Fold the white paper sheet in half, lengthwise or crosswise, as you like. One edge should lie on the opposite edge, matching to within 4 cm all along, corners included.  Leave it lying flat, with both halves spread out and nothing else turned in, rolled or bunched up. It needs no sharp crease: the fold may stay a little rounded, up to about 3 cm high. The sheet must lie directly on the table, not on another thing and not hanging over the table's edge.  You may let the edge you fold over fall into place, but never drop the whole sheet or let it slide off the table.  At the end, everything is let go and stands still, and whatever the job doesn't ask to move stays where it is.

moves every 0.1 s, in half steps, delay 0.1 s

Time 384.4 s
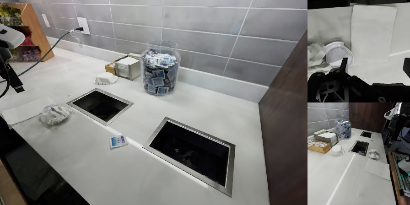C537 R372562348475595518422469555088e327459242

R526494506496504493500
R526494506496504493500
R526494506496504493500
R526494506496504493500
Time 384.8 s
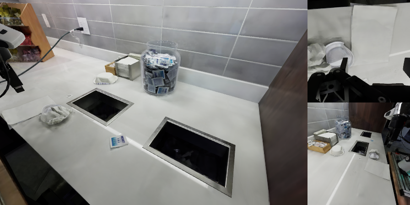C537 R372562348475595518422469555088e327459242

R522494507496504493500
R514496507497504495500
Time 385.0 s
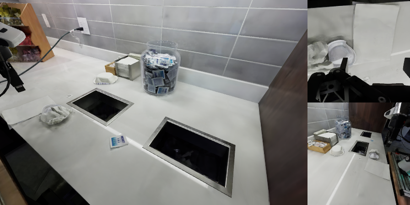C537 R374562348477596517422471556088e326459242

R507500504
R505502503
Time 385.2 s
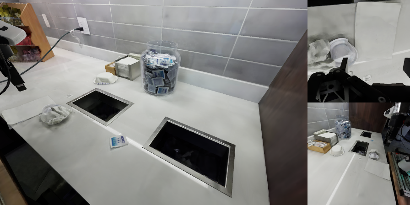C537 R375561349478596517422472557088e326458243

hold
hold
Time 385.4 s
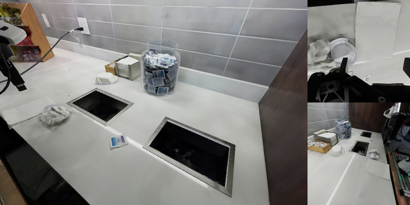C537 R375562349478596516422473557088e326458244

hold
R501504512501492498500
R497506521501482496500
R491512537502466493494
R486518549502454491494
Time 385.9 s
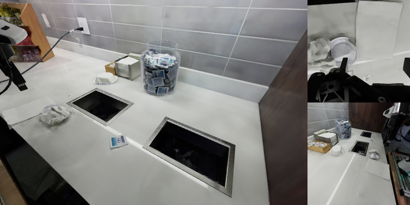C537 R375562350479597515419474553086e328457245

R483524556502446491492
R484528558501444489500
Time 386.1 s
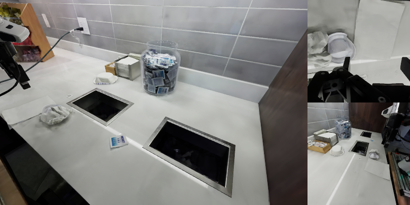C537 R374562353480597514414476545081e330456247

R486530557502442491494
R487532555502442491500
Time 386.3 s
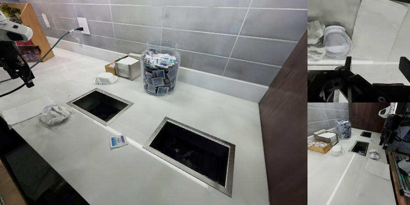C537 R373564356481598511408478534078e334453251

R488532552502442491493
R488532550502442491500
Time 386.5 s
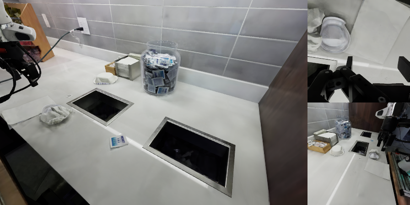C537 R372566360482598509404481521074e337451256

R487532547501442489493
R488532544501442489500
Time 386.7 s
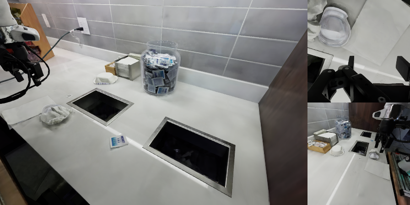C537 R371569363484599506401484504070e341450261

R489534540504442491492
R489536538504442491500
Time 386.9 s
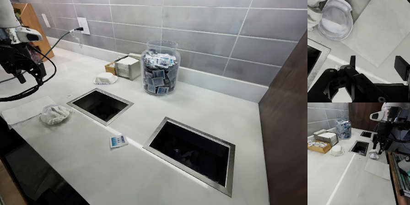C537 R370570365486599504401486494065e342449264

R490538533504442491493
R491538531502444491500
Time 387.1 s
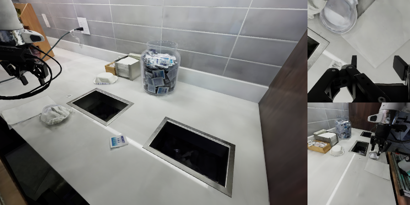C537 R370574368489599502403489477062e345448269

R491538529502444491493
R493538529504442491500
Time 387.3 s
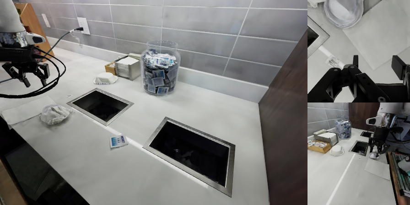C537 R369576369490600501406491468057e346448272

R494540526504442491493
R493542522504442491500
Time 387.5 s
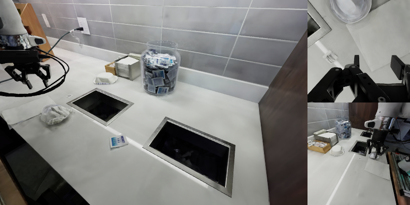C537 R369579371494600500412494452053e347448276

R494540518504446491493
R495536514504450491500
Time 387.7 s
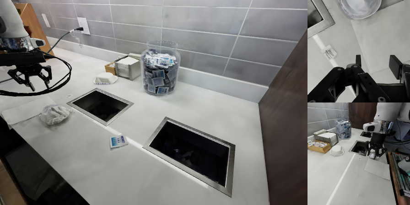C537 R369581372496600500417496444050e348448279

R495532512502458493500
R496526509503468495500
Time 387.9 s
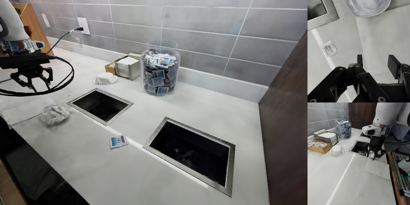C537 R369584373498600499424498435046e349448281

R496524507503476497500
R497522505503480497500
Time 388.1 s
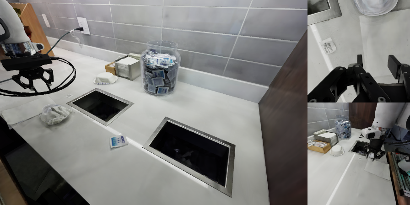C537 R369586374499600499430499429046e350448284

R497520505503484497500
R497518503504486499500
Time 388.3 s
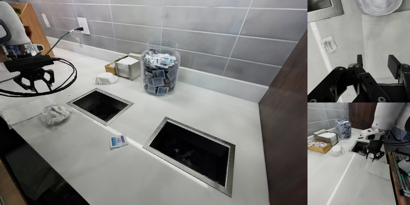C537 R369587374500600499432499427046e350448285

R496512501504488499500
R496508501502492500500
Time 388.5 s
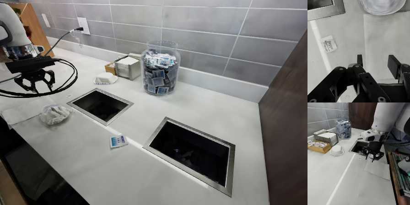C537 R369589374500600499433500426046e351448286

R496504499502494500500
R496500501504494499500
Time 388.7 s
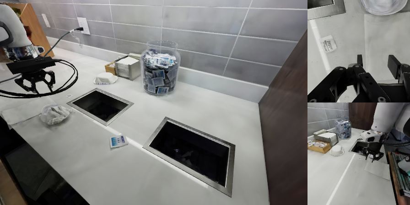C537 R369589374500600499434499425046e351448287

R496500501504494499500
R498500500504494501500
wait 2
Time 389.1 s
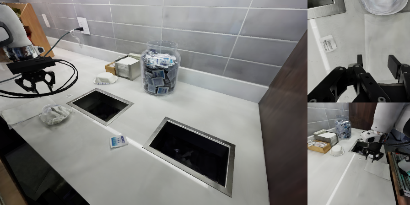C537 R369589374501600499434500425046e351448287

R499504504
R502508508
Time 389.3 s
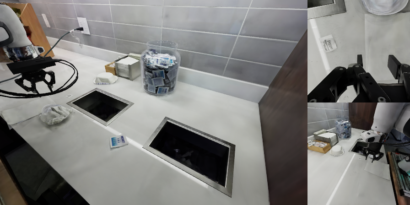C537 R369589375501600499435500424046e351448287

R501510506
R504514507
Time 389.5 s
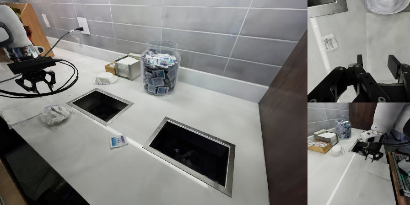C537 R369590375501600500435500424046e351448288

R506516509
R506514509
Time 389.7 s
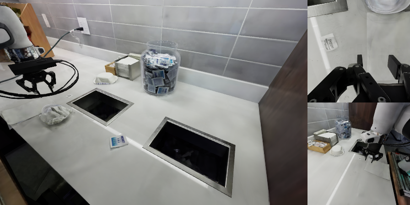C537 R369591375501600500435500424046e352449289

R508516508
R508516508
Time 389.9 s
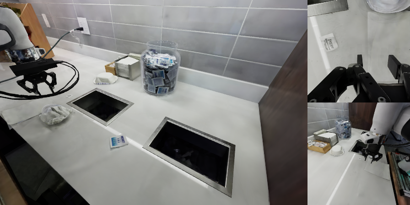C537 R369592376500600500435500424046e352449290

R510516506
R509516504
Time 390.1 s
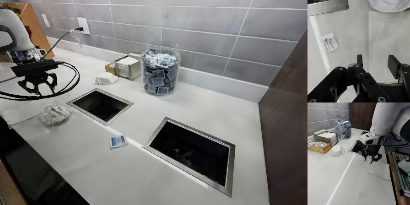C537 R369593376500600500435500424046e353449291

R509518504
R509516504
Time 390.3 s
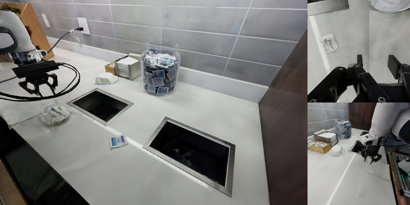C537 R369594376500600500435500424046e353449292

R509518504
R509518502
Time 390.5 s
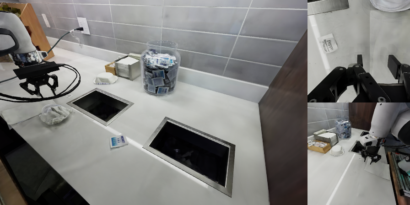C537 R369595376500600500435500424046e353449293

R509516502
R509516502
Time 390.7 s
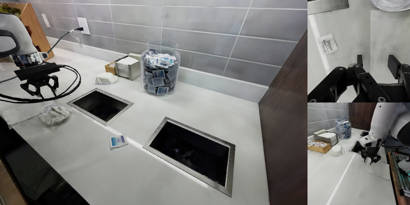C537 R369597376500600500436500423046e354450295

R511518501
R511516501
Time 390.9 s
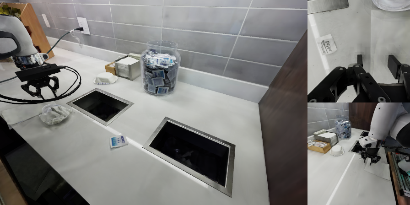C537 R369598376500600500436500423046e354450296

R511518501
R509518502
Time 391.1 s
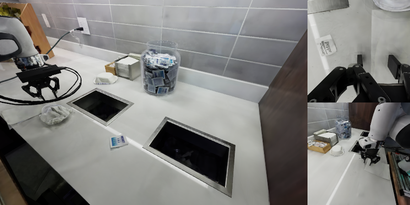C537 R369599376500600500436500423046e355450297

R509516502
R509518502
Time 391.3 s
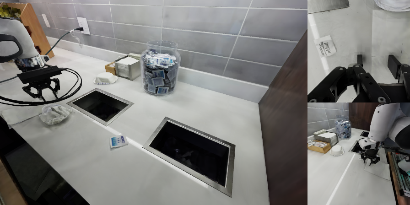C537 R369600376500600500436500423046e355451297

R509522502
R500500500
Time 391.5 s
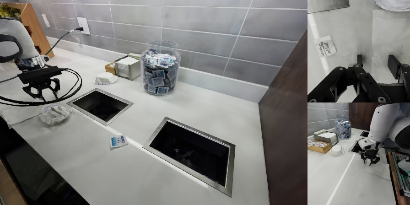C537 R369600376500600500436500423046e355451298

hold
R500498500
hold
R500498498500500500460
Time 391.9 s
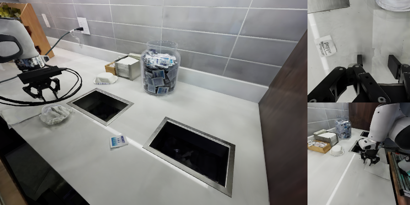C537 R369600376500600500436500423047e355451298

R500496498500500500460
R500496500500500500460
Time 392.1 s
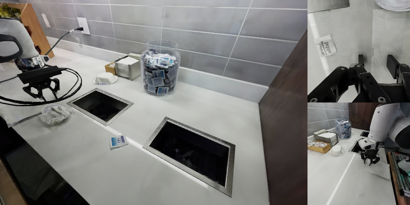C537 R369599377500600500437500423033e355450297

R501498498500500500467
R501500498500500500477
